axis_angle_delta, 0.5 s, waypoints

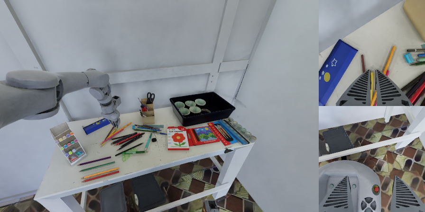R 242 -213 -279, 26 2 -96, 1 -100 -2, 119. L 679 312 32, 24 4 -97, -31 -94 -12, 13. Base. Camera 54 23 647, 81 0 -59, -1 -100 -1

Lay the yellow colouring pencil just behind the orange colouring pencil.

right position: 0.0 0.0 0.0
left position: 0.7 -0.1 -1.3; rotation: 0.65 0.08 -0.76 0.2; gripper: 1.2
